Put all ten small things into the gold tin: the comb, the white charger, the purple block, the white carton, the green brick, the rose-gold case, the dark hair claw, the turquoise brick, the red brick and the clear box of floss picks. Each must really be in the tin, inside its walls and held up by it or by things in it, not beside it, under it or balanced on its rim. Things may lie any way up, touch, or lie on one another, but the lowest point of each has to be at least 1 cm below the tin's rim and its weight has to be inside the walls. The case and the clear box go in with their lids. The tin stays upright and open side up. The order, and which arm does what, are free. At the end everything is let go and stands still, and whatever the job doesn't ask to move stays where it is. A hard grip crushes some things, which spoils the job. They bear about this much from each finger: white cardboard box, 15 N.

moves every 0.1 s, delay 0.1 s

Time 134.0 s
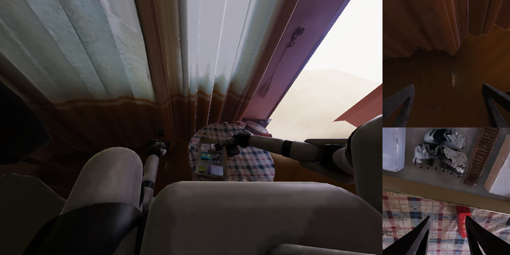C547 R568666346502600501490500600045e603566281 L446664367487569571597522497089e458610251

R521498515499496501500
R513498509
R511498508500498499500
R508498508
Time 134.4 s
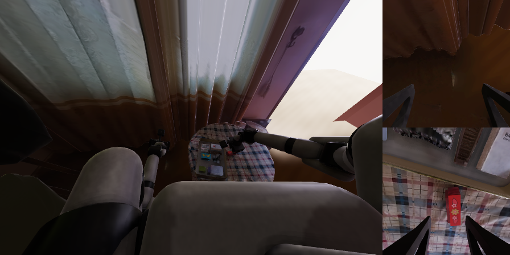C547 R575666350501600500486500599045e603565282 L446664367487569571597522497089e458610251

R510498509500498500500
R509497508
R507498507500499500500
R506498507499499500500
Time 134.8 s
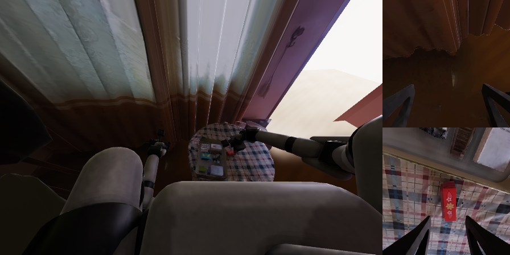C547 R578666353500600501483499599045e602565283 L446664367487569571597522497089e458610251

R507498507499498500500
R507497506
R505497504
R503498502
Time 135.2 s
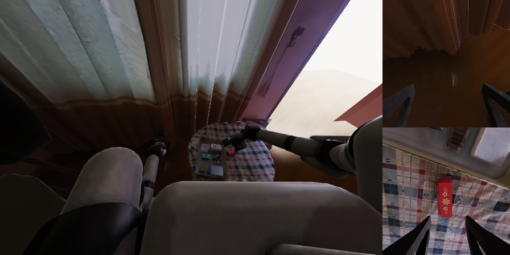C547 R580666355500600500481500598045e602565283 L446664367487569571597522497089e458610251

R501498502
R501498501
R502498501
R502498501
R502498501
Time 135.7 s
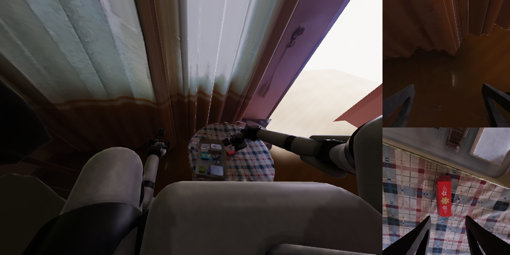C547 R580666355500600500481500598045e602565283 L446664367487569571597522497089e458610251

hold
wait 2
R498504498
R495509496500499501500
R494512496
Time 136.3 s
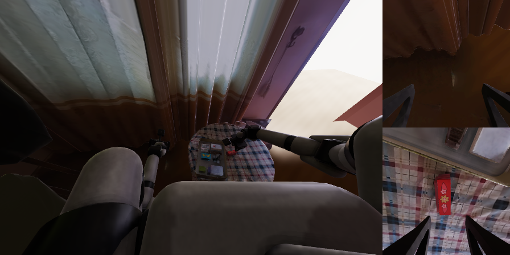C547 R580667355500600500481500598045e601566284 L446664367487569571597522497089e458610251

R494514494
R495514497
R496513499501499500500
R497512500
